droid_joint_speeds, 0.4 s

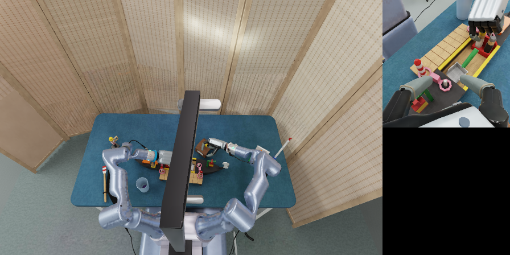R joints 60 -71 -4 -61 -116 54 90, 421 -125 177, -48 66 -58, 82 58 -2, 38, tips 3 69 132, 5 129 139, -7 87 84, -25 86 81, -44 91 80. L joints -79 -85 33 -56 109 68 -7, 398 109 66, 20 7 -98, -5 -100 -8, 33, tips -1 66 136, 1 122 144, 11 83 87, 29 83 82, 48 89 80. Camera -164 -31 1333, 55 0 -83, 2 -100 2

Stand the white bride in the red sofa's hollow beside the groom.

[0.09, 0.03, 0.03, 0.00, 0.00, -0.15, -0.27, 0.53, 0.000, -0.003, 0.001, 0.000, 0.002, 0.001, 0.000, 0.000, 0.000, 0.000, 0.000, 0.000, 0.000, 0.000, 0.000, -0.10, 0.18, 0.00, -0.22, 0.01, -0.01, 0.02, 0.60, 0.000, 0.000, 0.000, 0.000, 0.000, 0.000, 0.000, 0.000, 0.000, 0.000, 0.000, 0.000, 0.000, 0.000, 0.000]
